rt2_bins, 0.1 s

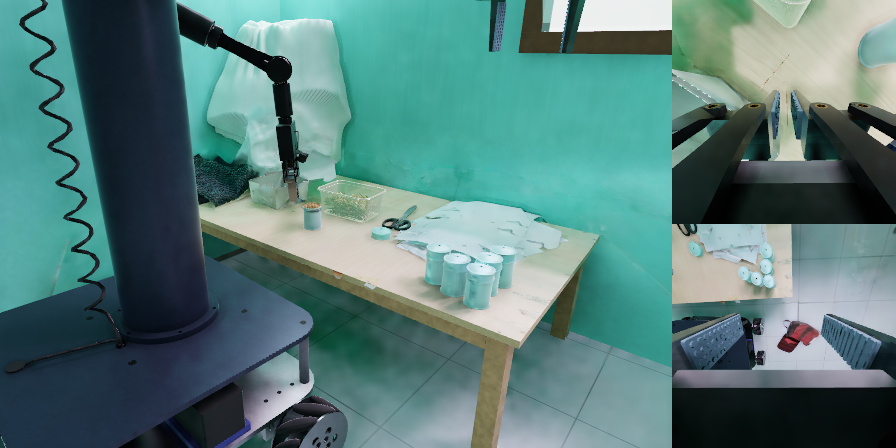R 316 -492 444, 3 2 -100, 2 -100 -1, 84. L 501 208 50, 6 -6 -100, -74 -67 0, 13. Camera -319 -758 452, 67 65 -36, 70 -72 0

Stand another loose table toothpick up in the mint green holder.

0 128 128 128 128 128 128 0 128 126 122 128 128 128 227
